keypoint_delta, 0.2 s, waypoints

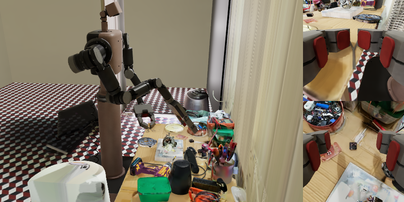R 258 806 1690, 53 81 23, 40 0 -92, 106. L -17 898 1889, 24 27 -93, -97 4 -24, 9. Camera 915, 0 34 94, 100 0 0

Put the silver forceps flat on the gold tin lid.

R500500500502500496498500504 L500500500504500501496500499
